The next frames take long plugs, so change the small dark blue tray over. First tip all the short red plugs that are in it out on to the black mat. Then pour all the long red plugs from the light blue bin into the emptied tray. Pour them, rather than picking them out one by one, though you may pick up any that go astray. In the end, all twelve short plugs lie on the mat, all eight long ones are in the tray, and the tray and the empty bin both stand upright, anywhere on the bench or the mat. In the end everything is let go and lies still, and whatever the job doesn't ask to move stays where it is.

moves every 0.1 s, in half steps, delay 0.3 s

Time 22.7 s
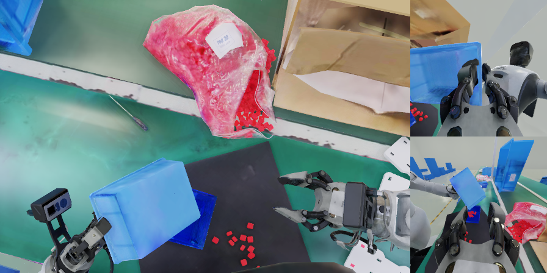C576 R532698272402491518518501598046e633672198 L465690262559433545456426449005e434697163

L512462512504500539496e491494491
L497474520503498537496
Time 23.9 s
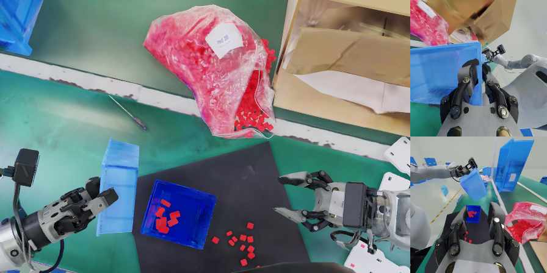C576 R532698272402491518518501598046e633672198 L465691274589502545527418449005e417691167

L473536528500498538496
L478536527500498538496
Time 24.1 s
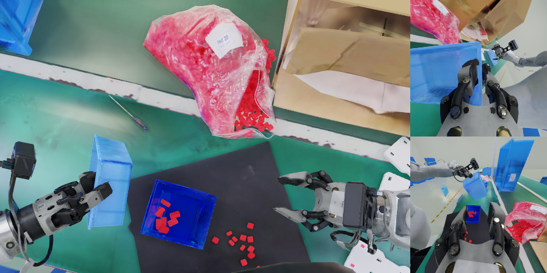C576 R532698272402491518518501598046e633672198 L461696277588515545539423449005e414690169

L482534526502500539496
L488536525502500539496
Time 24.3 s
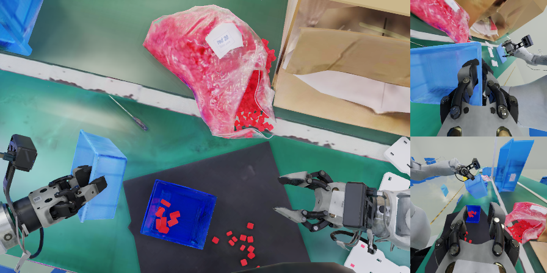C576 R532698272402491518518501598046e633672198 L458701281583531546553431450005e412689173

L490538523500498538496
L497542518502498539496
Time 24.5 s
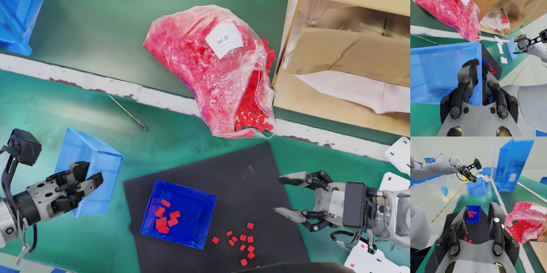C576 R532698272402491518518501598046e633672198 L456705283579540547561438451005e410688174

L500544516502498539496
L504548515501498536496
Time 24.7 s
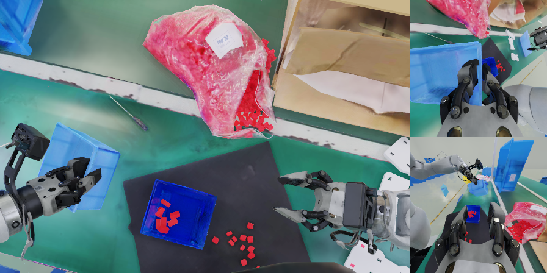C576 R532698272402491518518501598046e633672198 L454710286570554547572450452005e409688177

L506552515503498537496
L510558512503498537496
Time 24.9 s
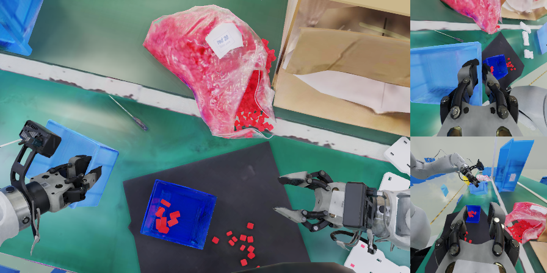C576 R532698272402491518518501598046e633672198 L454714287563561548577459452005e409688178

L513562510501498536496
L513564508501500535496
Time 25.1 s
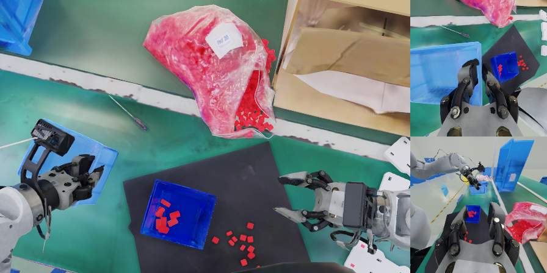C576 R532698272402491518518501598046e633672198 L453720289552569549583470453005e410688179

L511558506502500529496
L510546503501500520496
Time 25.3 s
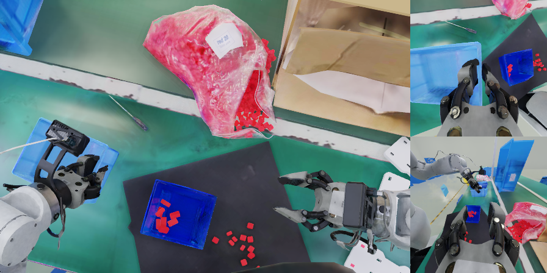C576 R532698272402491518518501598046e633672198 L454727290541576550587483454005e411689181

L506538503502500514496
L501532504502498512496
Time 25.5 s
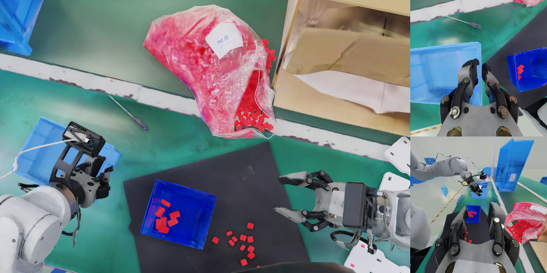C576 R532698272402491518518501598046e633672198 L454734291531580551589495455005e412690182

L502530502500498512496
L504524503501500508496
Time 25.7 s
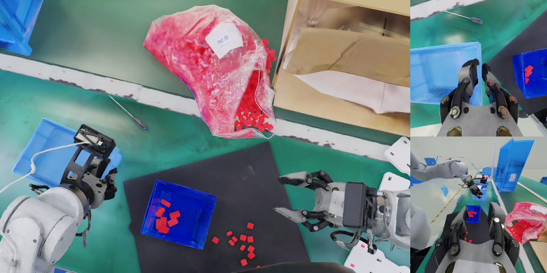C576 R532698272402491518518501598046e633672198 L455739291524582552589502455005e414691183

L501518504501500506496
L499516504499498506496
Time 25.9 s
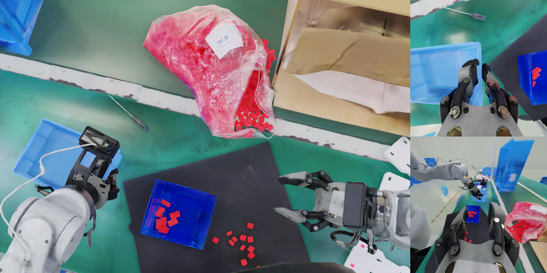C576 R532698272402491518518501598046e633672198 L455742291520583552589507456005e415692183

L501514504499500506496
L500514502501500506496
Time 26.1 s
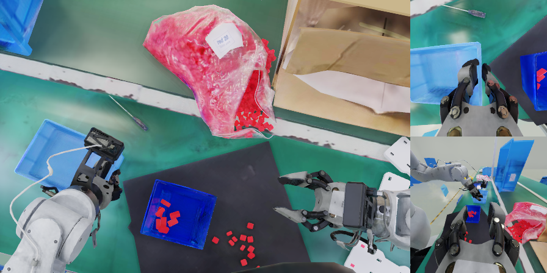C576 R532698272402491518518501598046e633672198 L455744291518583552589509456005e416692184

L500514502501500506496
L502510502
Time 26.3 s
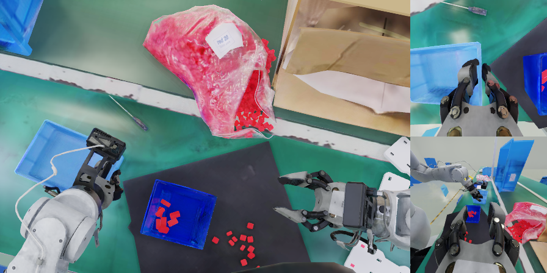C576 R532698272402491518518501598046e633672198 L455745292517584552589510456005e416693184

L500504502
hold
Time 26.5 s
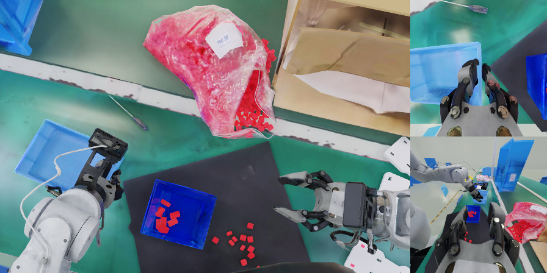C576 R532698272402491518518501598046e633672198 L455747292515584552589512456005e416693184

hold
hold
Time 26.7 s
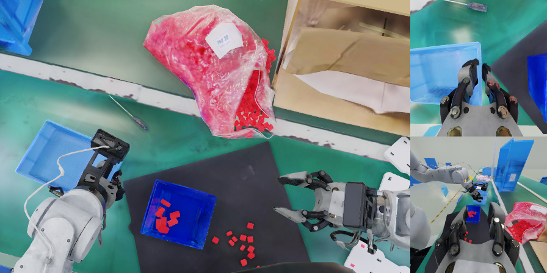C576 R532698272402491518518501598046e633672198 L455748292514584552589513456005e417693185

L500500502500498500540
L500498500500498500540
L500472498500500500532
L499444496500500500513
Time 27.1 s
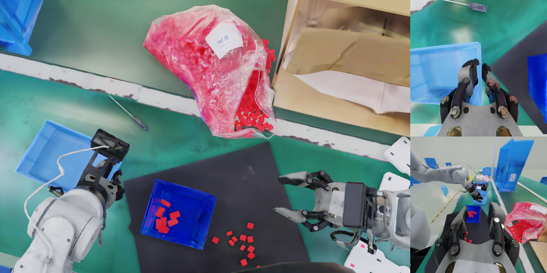C576 R532698272402491518518501598046e633672198 L455748292514584552589513456009e417693185

L494416487
L491402476
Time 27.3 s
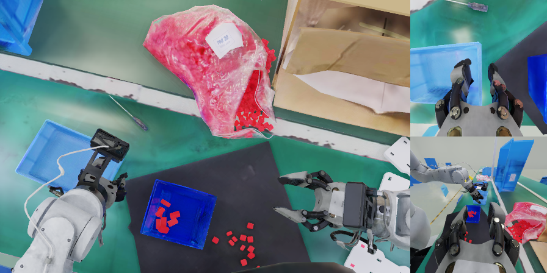C576 R532698272402491518518501598046e633672198 L455747292514584552589513456038e416693185

L491418466
L490438460
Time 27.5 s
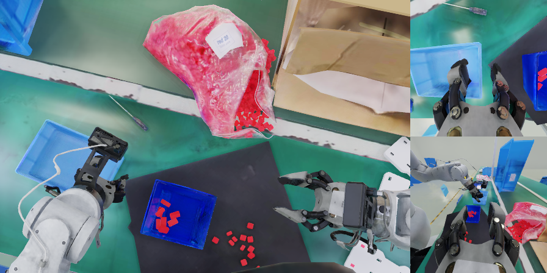C576 R532698272402491518518501598046e633672198 L455741291514585551589512456046e415692184

L494470473
L498490490e487490494
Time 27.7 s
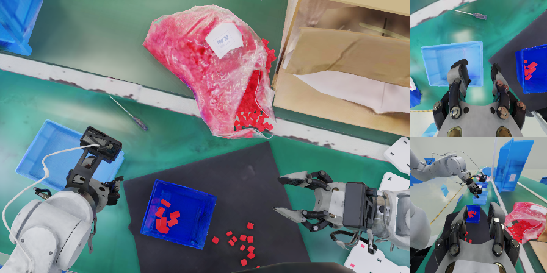C576 R532698272402491518518501598046e633672198 L454729287514584552589513456046e412690182

L499500496e490492499
hold
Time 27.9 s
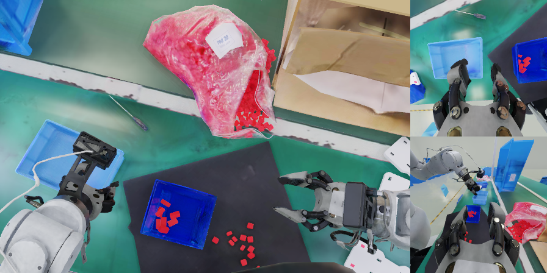C576 R532698272402491518518501598046e633672198 L453726285514584552589513456046e411689181

hold
hold
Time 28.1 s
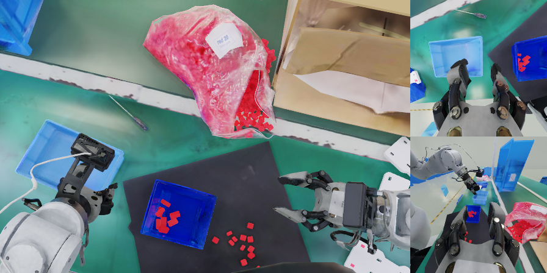C576 R532698272402491518518501598046e633672198 L453725284514584552589513456046e410688180

hold
hold
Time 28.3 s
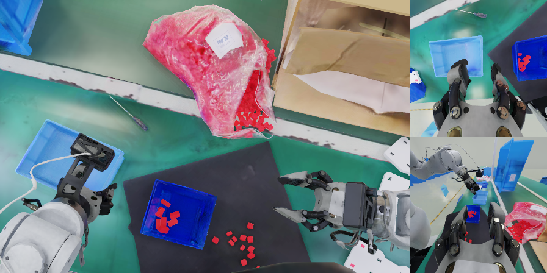C576 R532698272402491518518501598046e633672198 L453725284514584552589513456046e409688180

hold
hold
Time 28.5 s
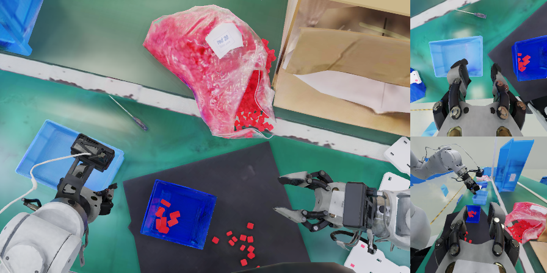C576 R532698272402491518518501598046e633672198 L453725284514584552589513456046e409688180

hold
hold
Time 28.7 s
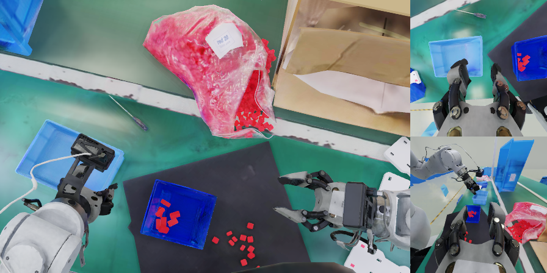C576 R532698272402491518518501598046e633672198 L453725284514584552589513456046e409688180

hold
hold
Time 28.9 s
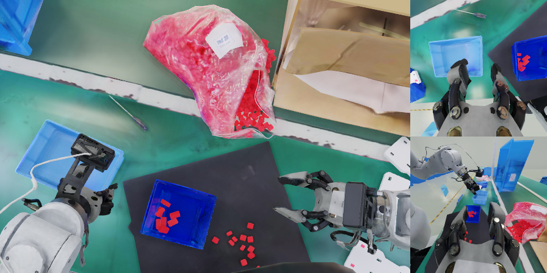C576 R532698272402491518518501598046e633672198 L453725284514584552589513456046e409688180

hold
hold
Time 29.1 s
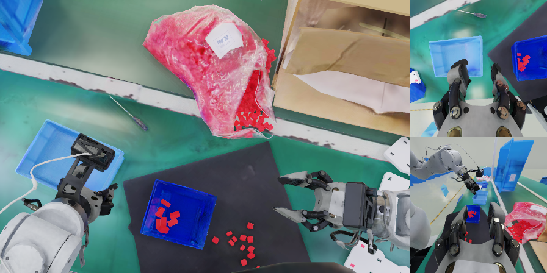C576 R532698272402491518518501598046e633672198 L453725284514584552589513456046e409688180

done
